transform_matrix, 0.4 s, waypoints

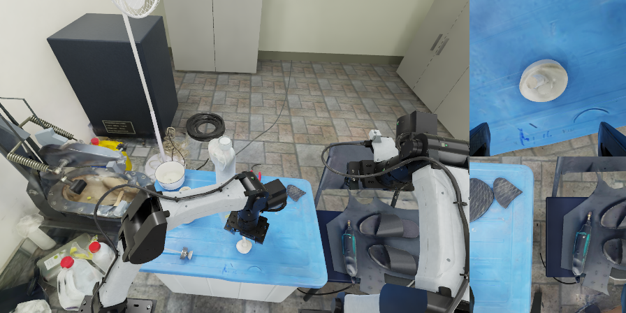R 277 -353 301, 46 0 -89, 2 -100 2, 98. L 209 -48 91, 1 0 -100, -34 -94 0, 72. Camera -126 -17 791, 69 2 -72, 5 -100 2
right matrix: 0.887 0.020 0.462 0.277 0.026 -1.000 -0.005 -0.353 0.461 0.016 -0.887 0.301; gripper: 0.098
left matrix: 0.941 -0.338 0.009 0.209 -0.338 -0.941 0.001 -0.048 0.008 -0.004 -1.000 0.091; gripper: 0.072

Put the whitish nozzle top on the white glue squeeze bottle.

left matrix: 0.941 -0.339 -0.008 0.206 -0.339 -0.941 0.015 -0.043 -0.013 -0.011 -1.000 0.018; gripper: 0.071
